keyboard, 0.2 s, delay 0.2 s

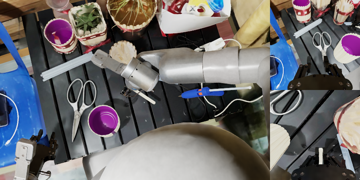R -19 1193 210, -13 99 7, 54 2 84, 8. L -254 1072 42, 17 57 80, 98 0 -21, 29. Camera 1267, 0 99 16, 100 0 0

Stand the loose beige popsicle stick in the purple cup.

R> a5 r23 s5 i2 q3 j4 x4
